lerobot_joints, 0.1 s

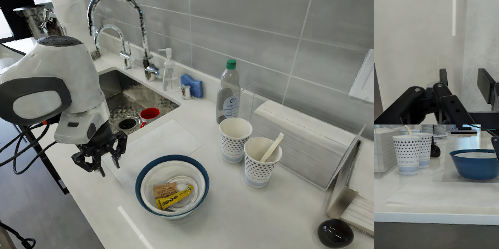R joints -26 -8 23 -162 9 155 88, 365 -28 41, -1 1 -100, 99 -13 -1, 39. Camera 215 -464 505, 57 53 -63, 65 -76 -4
{"j1.pos": -26.3, "j2.pos": -7.9, "j3.pos": 23.4, "j4.pos": -162.0, "j5.pos": 8.9, "j6.pos": 154.5, "j7.pos": 87.6, "grip.pos": 44}

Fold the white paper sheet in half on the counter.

{"j1.pos": -27.0, "j2.pos": -7.4, "j3.pos": 24.0, "j4.pos": -161.1, "j5.pos": 7.0, "j6.pos": 154.6, "j7.pos": 90.0, "grip.pos": 45}
